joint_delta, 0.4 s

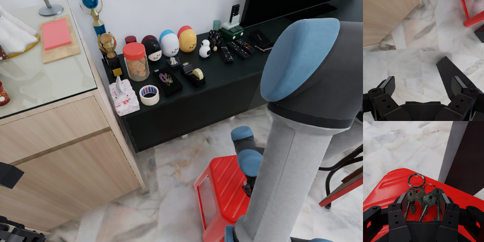R joints -218 -58 142 -141 -118 144, 196 -379 49, -66 -7 -74, -11 99 0, 49. L joints -205 -116 116 -89 -89 17, 331 248 453, 0 2 -100, -68 -74 -1, 85. Camera 155 8 859, 52 -28 -81, -47 -88 0

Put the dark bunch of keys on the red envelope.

R504472497528500496460
